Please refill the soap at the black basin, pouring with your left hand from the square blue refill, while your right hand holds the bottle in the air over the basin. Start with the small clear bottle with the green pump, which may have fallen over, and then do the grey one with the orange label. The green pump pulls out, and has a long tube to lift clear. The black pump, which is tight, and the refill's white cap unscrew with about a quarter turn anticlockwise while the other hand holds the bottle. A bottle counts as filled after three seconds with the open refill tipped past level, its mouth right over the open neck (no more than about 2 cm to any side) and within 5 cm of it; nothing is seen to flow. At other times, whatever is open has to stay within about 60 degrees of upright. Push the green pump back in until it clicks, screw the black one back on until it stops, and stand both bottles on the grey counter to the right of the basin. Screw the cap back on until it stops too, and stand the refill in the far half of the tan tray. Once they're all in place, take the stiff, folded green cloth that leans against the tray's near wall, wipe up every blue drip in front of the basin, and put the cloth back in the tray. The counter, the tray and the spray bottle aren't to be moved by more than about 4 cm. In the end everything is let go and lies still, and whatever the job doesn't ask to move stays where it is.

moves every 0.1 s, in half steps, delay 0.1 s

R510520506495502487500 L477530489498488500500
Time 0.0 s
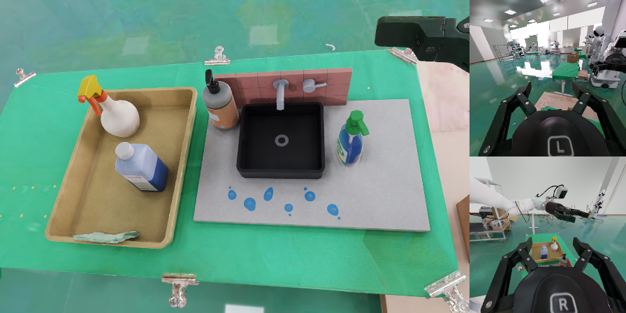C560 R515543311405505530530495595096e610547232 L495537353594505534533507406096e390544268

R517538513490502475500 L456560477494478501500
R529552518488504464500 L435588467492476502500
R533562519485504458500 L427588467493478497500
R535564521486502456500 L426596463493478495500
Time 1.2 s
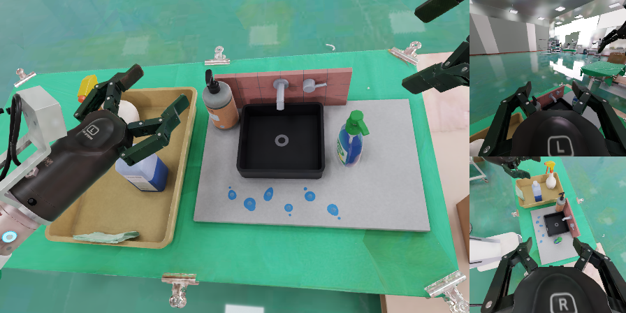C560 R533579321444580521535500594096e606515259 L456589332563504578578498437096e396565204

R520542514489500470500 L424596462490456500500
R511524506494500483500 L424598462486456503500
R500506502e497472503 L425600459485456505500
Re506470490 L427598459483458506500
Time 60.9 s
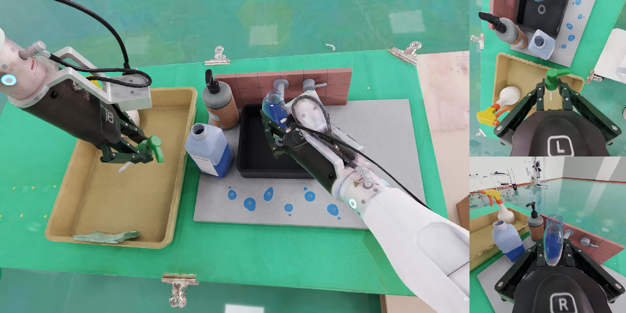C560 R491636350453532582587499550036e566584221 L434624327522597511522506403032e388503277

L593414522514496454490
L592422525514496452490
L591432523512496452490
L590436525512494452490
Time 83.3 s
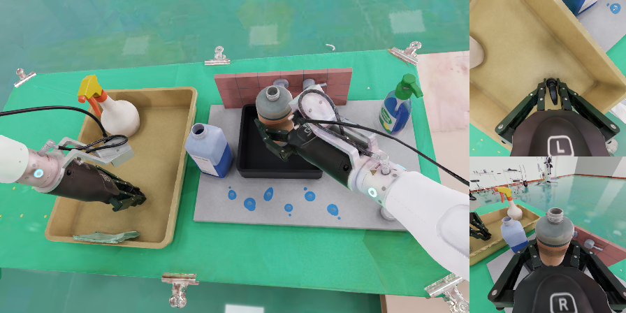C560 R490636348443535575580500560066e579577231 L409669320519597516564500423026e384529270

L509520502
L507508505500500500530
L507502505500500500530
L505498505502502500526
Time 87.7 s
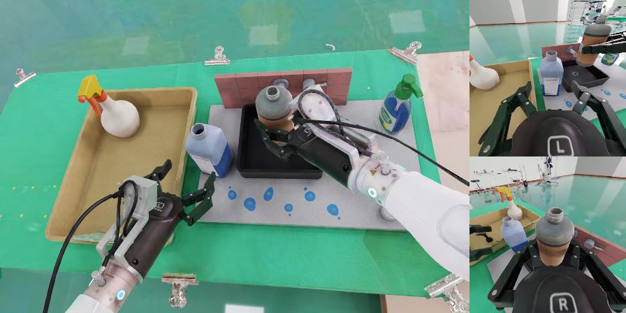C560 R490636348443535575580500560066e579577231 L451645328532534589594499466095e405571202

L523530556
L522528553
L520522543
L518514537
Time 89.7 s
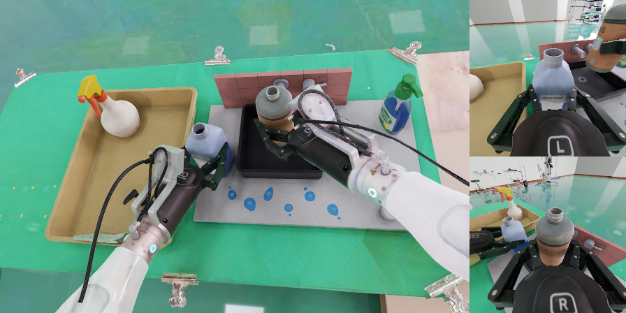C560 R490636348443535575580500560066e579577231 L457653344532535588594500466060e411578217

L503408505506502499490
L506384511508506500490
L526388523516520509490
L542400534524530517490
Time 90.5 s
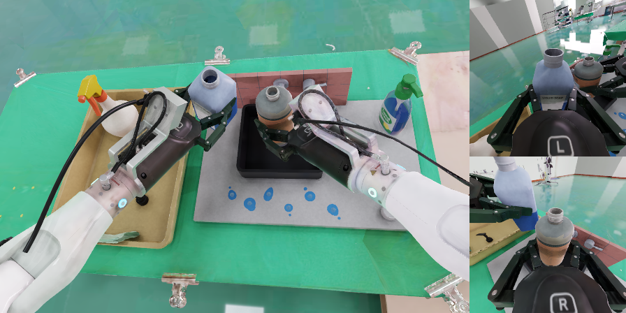C560 R490636348443535575580500560066e579577231 L471620354554526580575529440061e393566230

L571480552533548536490
L568496546529546530490
L557502535524536523490
L551494526518528517490
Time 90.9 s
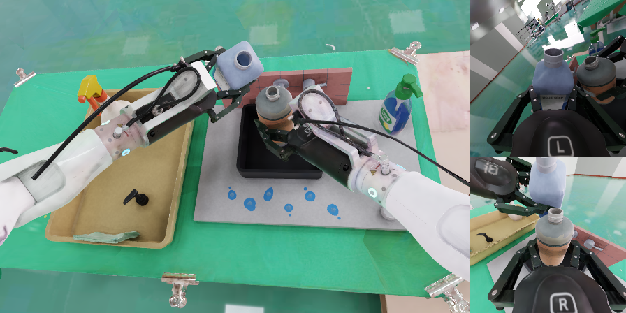C560 R490636348443535575580500560066e579577231 L482618365571527565542557430061e394559256

L533492509510514506490
L519488502504506499490
L510490498
L508490500
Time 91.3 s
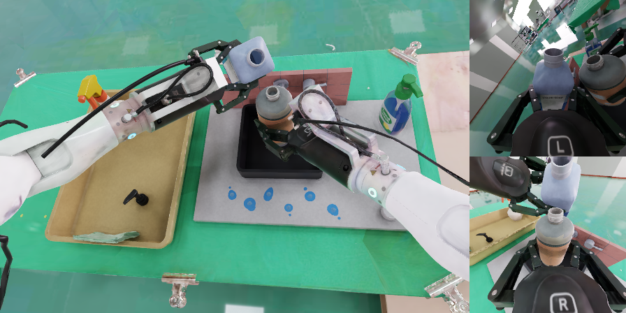C560 R490636348443535575580500560066e579577231 L487619367575528560533564430061e399558264

L510488498
L508490498
L506492499
L502496502
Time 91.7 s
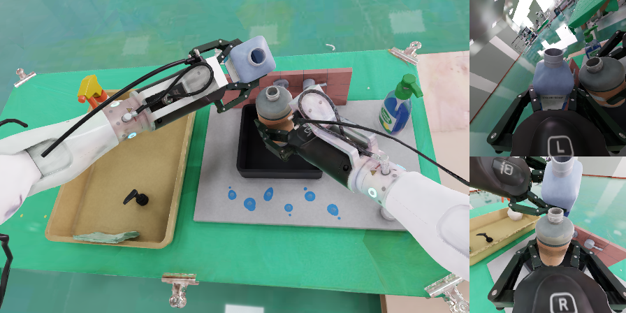C560 R490636348443535575580500560066e579577231 L487618367575527560533563430061e399558264

L502496502
hold
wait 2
L503500495507502505490
L505502493512504510490
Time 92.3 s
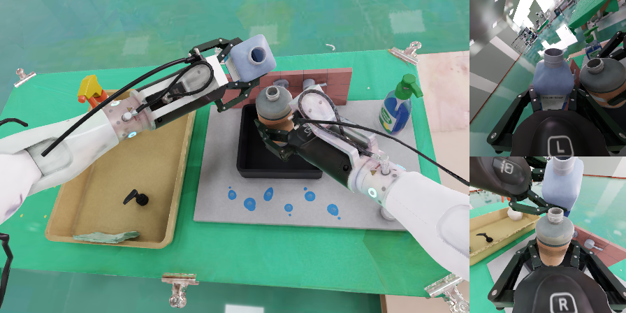C560 R490636348443535575580500560066e579577231 L488617367575527560532565431061e399558264

L504506489518506517490
L503508487525508521490
L502504491528510523490
L501502494526510523490
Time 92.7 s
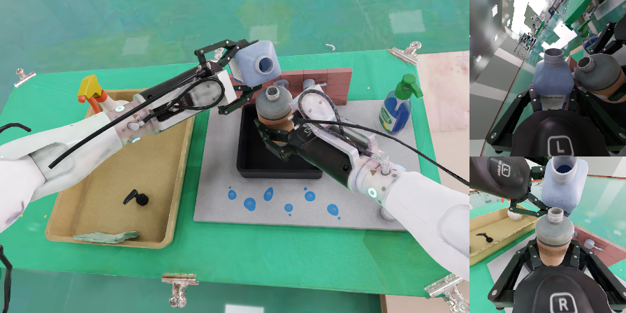C560 R490636348443535575580500560066e579577231 L490617365575526560520578441061e398559262

L502492500525510521490
L497492503525508521490
L495488507528508523490
L497486505528508523490
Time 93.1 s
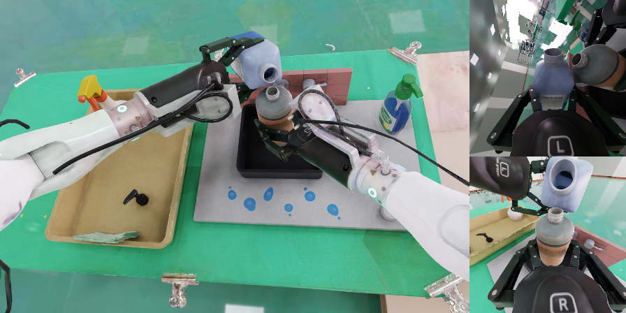C560 R490636348443535575580500560066e579577231 L491615365576526560503590457061e397559261

L497486505528510525490
L499484504528510525490
L499480506530510524490
L501478504529510522490
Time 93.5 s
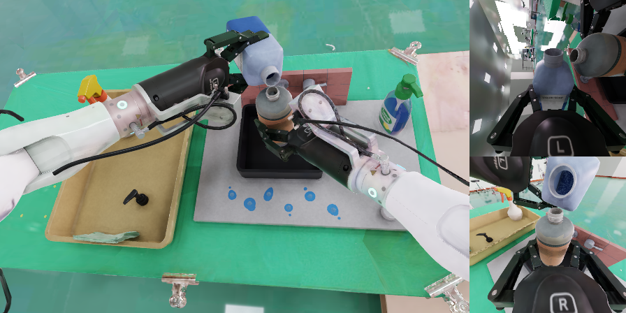C560 R490636348443535575580500560066e579577231 L492611366576527559484596477061e396558261

L501480504528508523490
L502480502528508525490
L502482502528508525490
L498484502528508523490
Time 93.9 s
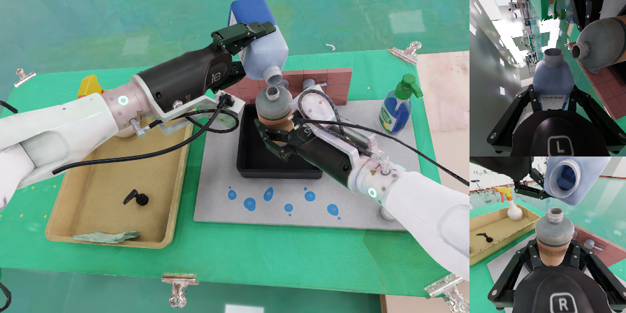C560 R490636348443535575580500560066e579577231 L494606366576527559467595499061e394557260

L497486505522508518490
L497492503518506515490
L497494503510502508490
L497498503
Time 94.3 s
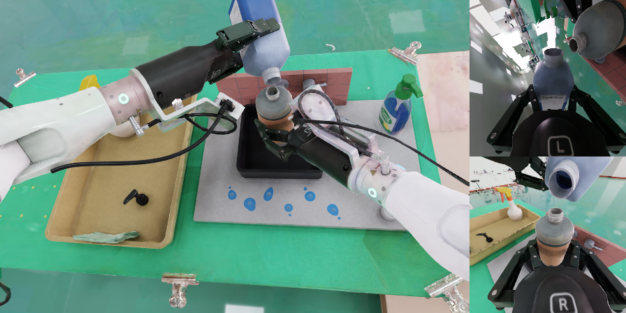C560 R490636348443535575580500560066e579577231 L495603366576526559458589515061e393556260

L492504502
L492504502
L494504501
L494504501
L497502503
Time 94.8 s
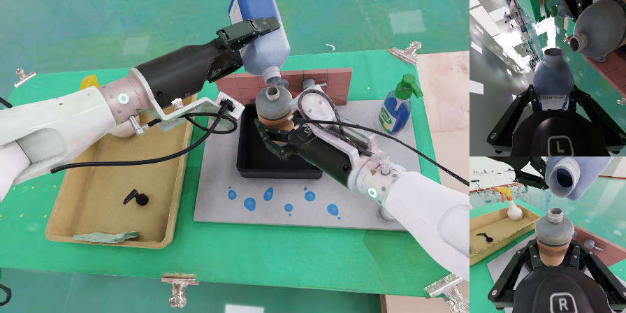C560 R490636348443535575580500560066e579577231 L494603366576527559457589515061e393556260

L497502503
hold
hold
hold
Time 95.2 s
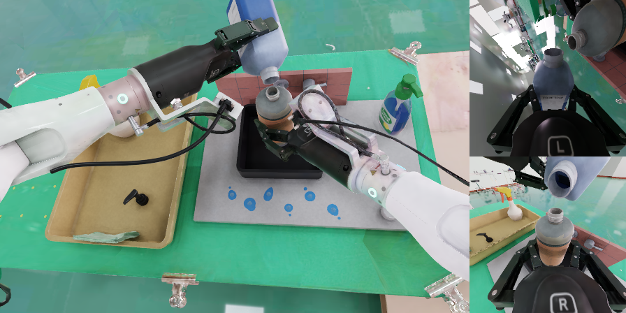C560 R490636348443535575580500560066e579577231 L494604366576527560457589515061e393556260

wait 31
L496510499485494489490
L492522500468490476490
L487540497453484463490
L487546497443480455490
L490544492441480454490
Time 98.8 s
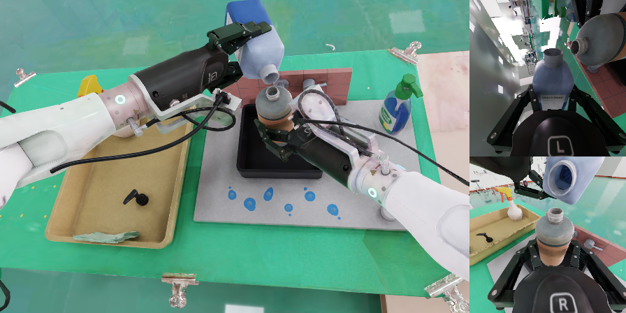C560 R490636348443535575580500560066e579577231 L491609367576527560476596488061e395557260

L492538492445480457490
L496526493455482463490
L498526490460486468490
L497520495463488471490
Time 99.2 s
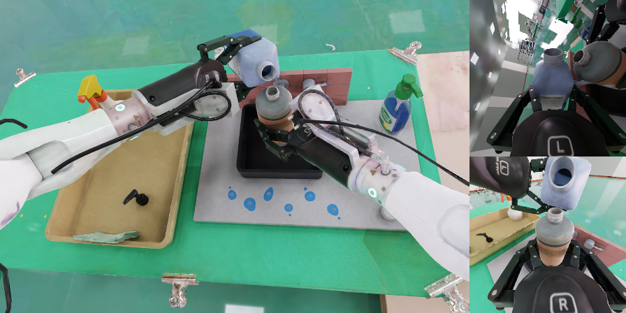C560 R490636348443535575580500560066e579577231 L489616365575527560508587451061e397559261

L494512501465488473490
L491502506472488475490
L490504502475488479490
L473512488474478473490
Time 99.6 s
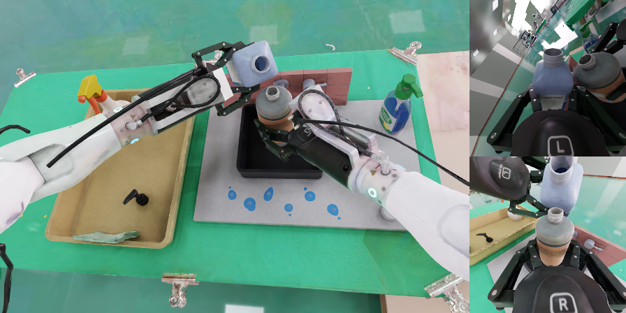C560 R490636348443535575580500560066e579577231 L488618366575527561528570434061e398560260

L455522473471468470490
L435540455466460467490
L427538449467454464490
L423544441467452464490
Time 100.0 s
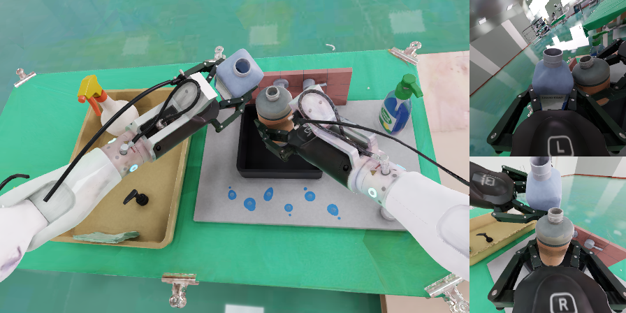C560 R490636348443535575580500560066e579577231 L479622360565524573558546433061e396565246

L427542440467450462490
L432540441467452462490
L433544439467452462490
L448560452476464473490e557524414
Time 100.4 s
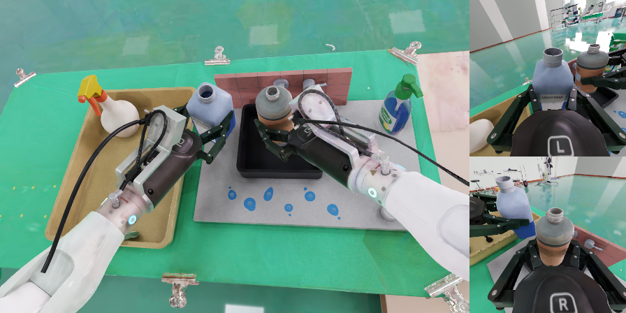C560 R490636348443535575580500560066e579577231 L463630349543528586587514452061e399572221

L467574464483476479490
L486574483492488492490
L501568494
L508550500
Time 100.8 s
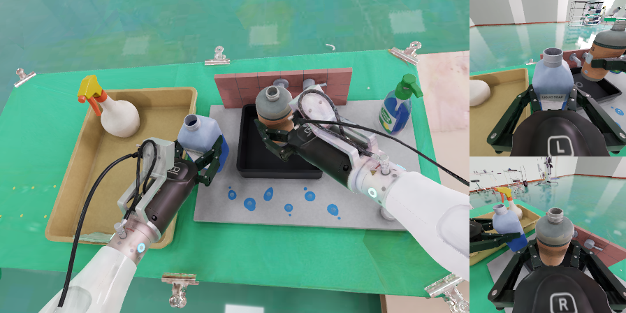C560 R490636348443535575580500560066e579577231 L456645343532533589594499466061e409576212

L508538500
L506526499
L508516498
L506506499502502500533
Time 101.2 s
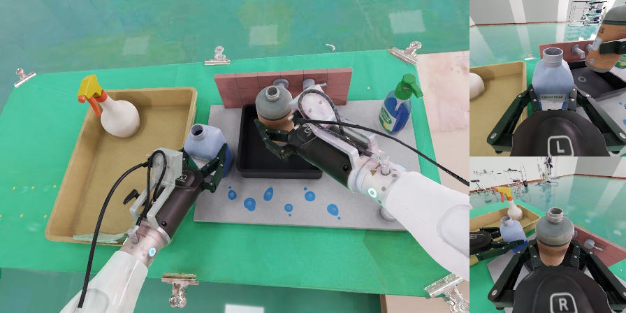C560 R490636348443535575580500560066e579577231 L457653343532533589594499466061e412579218

L505504497500502500533
L505504495500502500529
L503508493498502500511
L503508493
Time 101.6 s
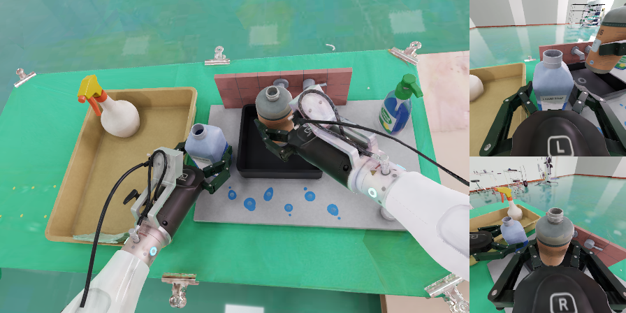C560 R490636348443535575580500560066e579577231 L457653344533531589594499466092e413579219

L503506493
L501508494
L501506494
hold
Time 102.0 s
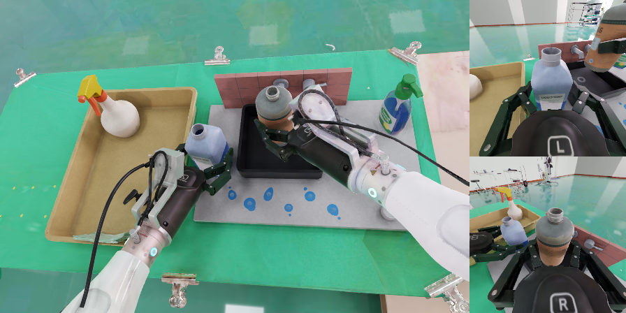C560 R490636348443535575580500560066e579577231 L458653343533532589594499465093e413579219

hold
hold
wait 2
L491490477
L482478457
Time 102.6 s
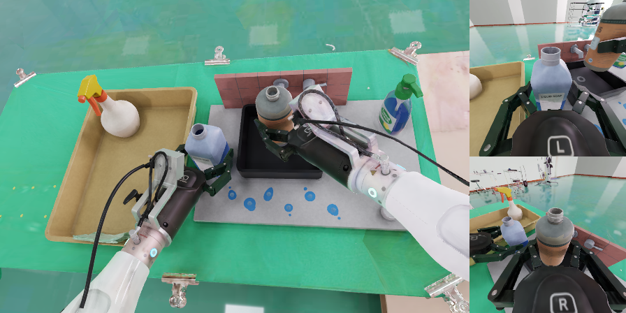C560 R490636348443535575580500560066e579577231 L458653342534532588594499465093e412578217

L466470432496502501500
L461460418492506502500
L461474437480516502500
L467488462470526503500
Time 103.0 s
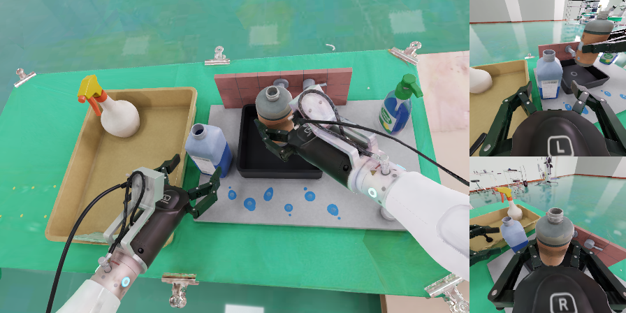C560 R490636348443535575580500560066e579577231 L452647328537537585592496461093e400569208

L468494485468530505500
L473500490468532505500
L475498497473528506500
L474498502477526507500
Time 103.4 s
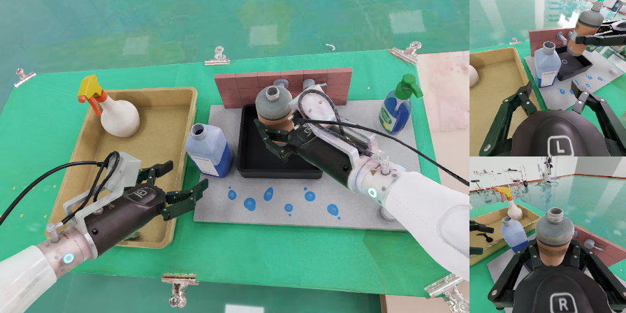C560 R490636348443535575580500560066e579577231 L448646324553555565583485446093e378549226

L478500501475526508500
L474498502475528510500
L467498501474530514493
L465504498471530517493
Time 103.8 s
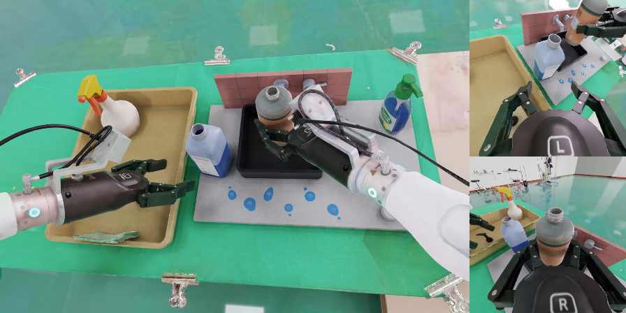C560 R490636348443535575580500560066e579577231 L443647323559569542574475437092e375533249

L459506499473528524488
L456508495474526530491
L446510498479520535487
L440510499482514539491
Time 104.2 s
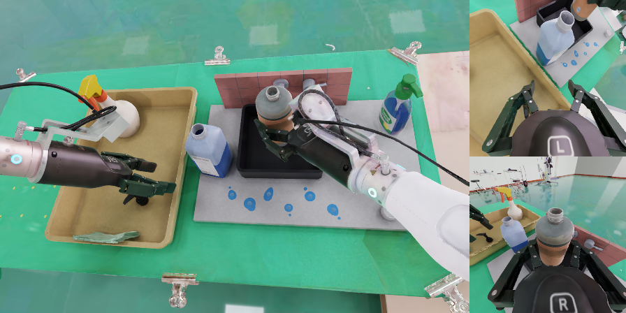C560 R490636348443535575580500560066e579577231 L432649322550585517568474431079e381525267

L438512495487512544488
L438510499491512545491
L439510501493510543487
L442510505493508543491
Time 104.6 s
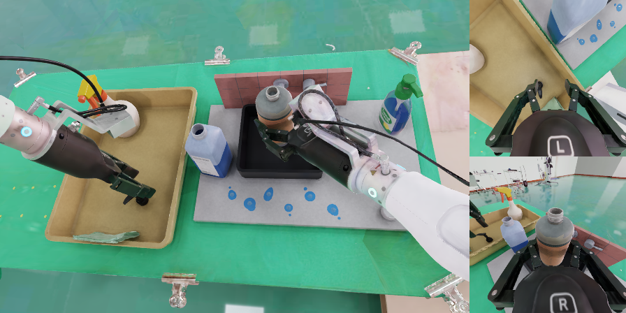C560 R490636348443535575580500560066e579577231 L419652320522597505570488430065e389515278

L456508504495508534492
L468504505497510525500e539492530
L482502502499506513500e517502513
hold
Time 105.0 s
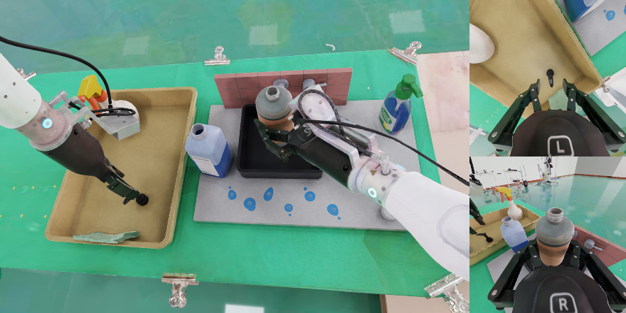C560 R490636348443535575580500560066e579577231 L410653320500600501569501427056e397511286

hold
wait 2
L502524500
L500550498
L499566496
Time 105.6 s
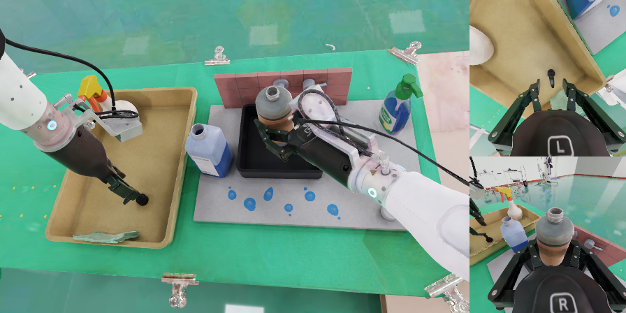C560 R490636348443535575580500560066e579577231 L409657320500600501568501426056e399513287

L500568500
L502556500
L504544501
L505532503
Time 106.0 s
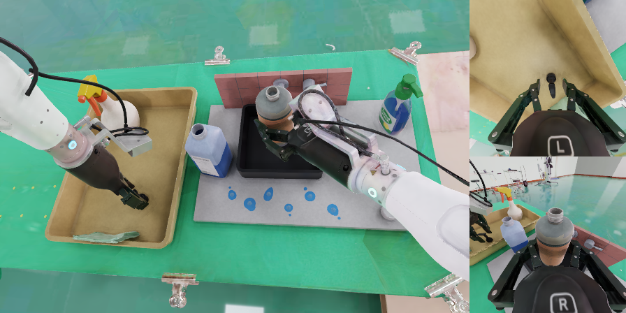C560 R490636348443535575580500560066e579577231 L408669319499600500568501426056e401524288

L505524503
L503512503500500500460
L503504503500500500460
L502500502500500500460
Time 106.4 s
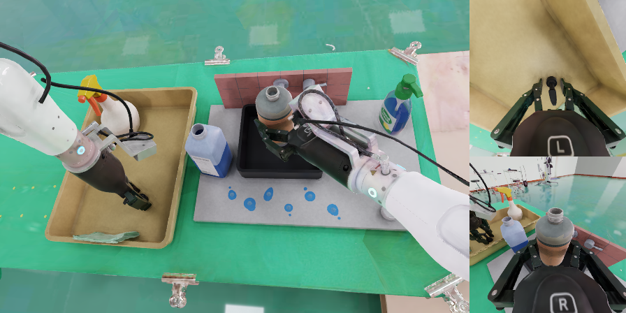C560 R490636348443535575580500560066e579577231 L409673320499600501568501426036e403528288

L502500500500498500474
L500500502500498500475
L501498504500500500475
L500498502500500500475
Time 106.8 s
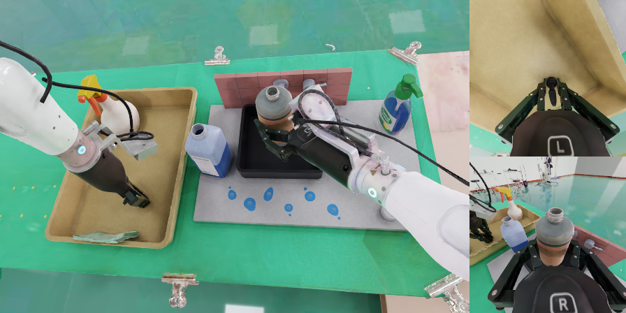C560 R490636348443535575580500560066e579577231 L409673320499600500568501427026e404528288

hold
hold
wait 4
R505490513507500492490 L500476500
R508480525513502487490 L502452500
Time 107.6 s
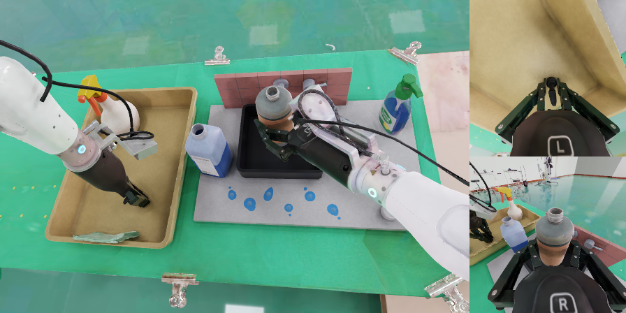C560 R491636348444535575580499561066e579577231 L409672320499600500568501427026e403526288

R511468541518502482490 L517426511502494498490
R510464545522502479490 L536414513501486494490
R514458552524502478490 L557406524504480491490
R511458549522502479490 L567406524502476491490
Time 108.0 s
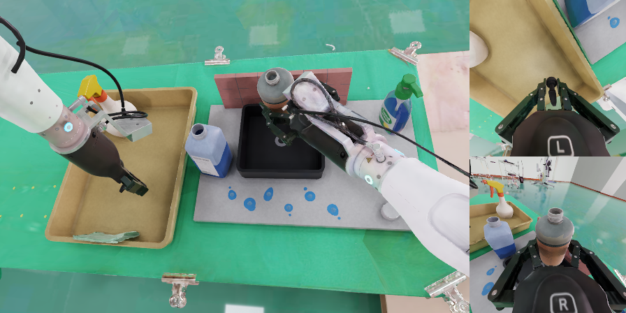C560 R494629357449532580579479558066e575579230 L415657322503600501574499432026e401514288

R509470539518500482490 L572408527502476489490
R507472533515500486490 L578408528504476489490
R502484518507500494490 L578410528504476489490
R497490507 L580408527502476489490
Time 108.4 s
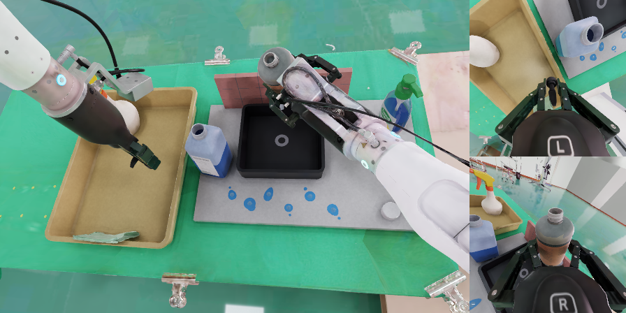C560 R496624364453528584575463554066e571580231 L430638328509599505585495448026e402501289

R497498503 L582410527502474489490
L587412530504474489490e516456498
L589418532504474489490e520462500
L589424533504472489490
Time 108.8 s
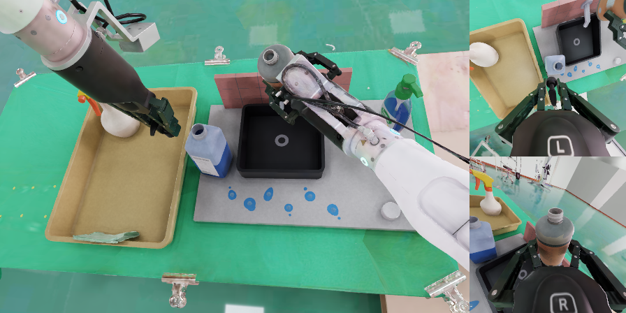C560 R496624364453528584575463554066e571580232 L447620334516598509594488467026e406490289

L598430536503470487490
L602434537505470485490
L605438538505468485490
L605442538505468487490
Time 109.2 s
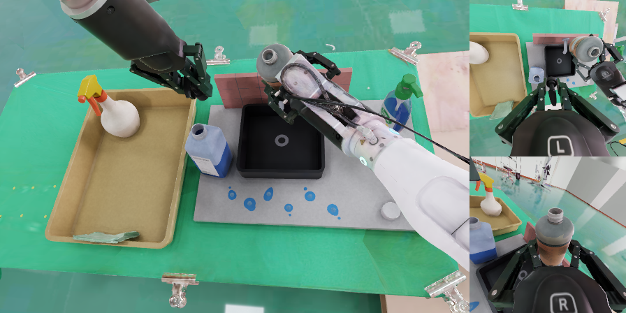C560 R496623364453527584575463554066e571580232 L467605342522596517597479491026e413482290

L598448536504470489490
L591450533504474489490
L572476529502480491490
L555500525503486493490
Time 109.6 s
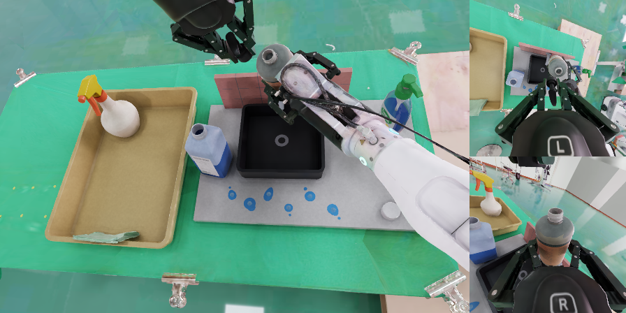C560 R496623364453527584575463554066e571580232 L486595349526593524595470511026e425476291

L530524514502494498490
L516534509e508534519
L505524503e499528515
L500510500
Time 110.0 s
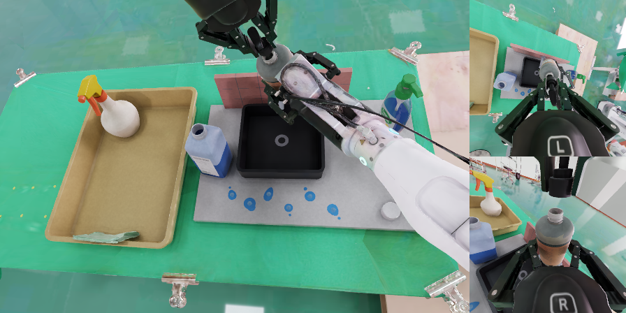C560 R496623364453527584575463554066e571580232 L492599352527593527594468515026e429478293

hold
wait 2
L500512502
L499522506500498500490
L502524508
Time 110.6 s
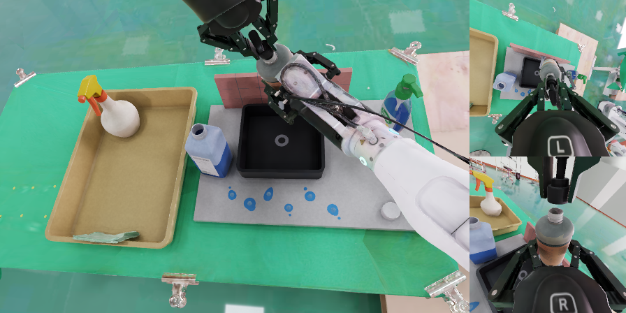C560 R496623364453527584575463554066e571580232 L492601353527593527594468516026e429480294

L505520505
L507518505
L507520505e500526510
L505514503503516505490e494528510
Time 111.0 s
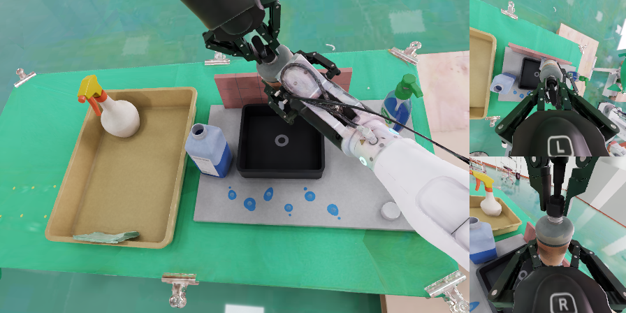C560 R496623364453527584575463554066e571580232 L493605354527593527593468516026e430483295

L500506500508532508490
L500504500510534510490
L500506500510534510490
L500506500510536510490
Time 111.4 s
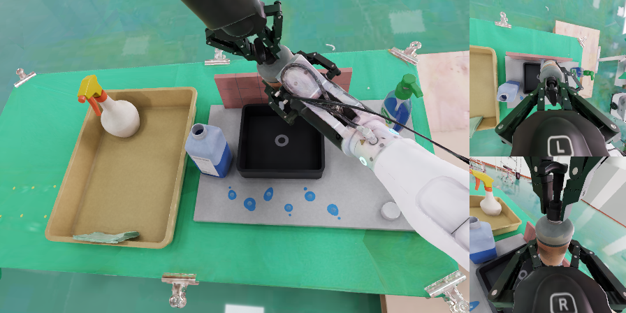C560 R496624364453528584575463554066e571580232 L493606355527593527596474494026e429487296

L500504500510536510490
L500504500510536510490
L500504500510536510490e491522504
L498504500516550515490e489526505
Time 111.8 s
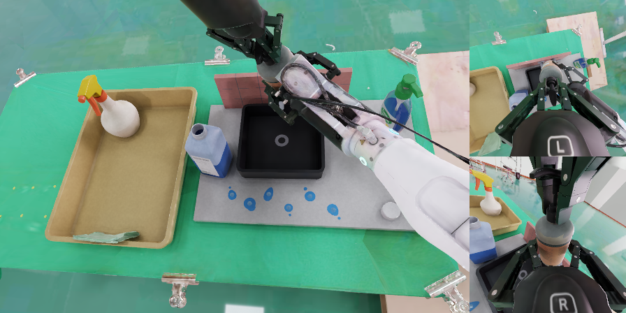C560 R496624364453528584575463554066e571580232 L493607355527592527592483466026e428489297

L498502500519568520490
L498502498521574522490
L498502498521572520490
L498502500521572522490
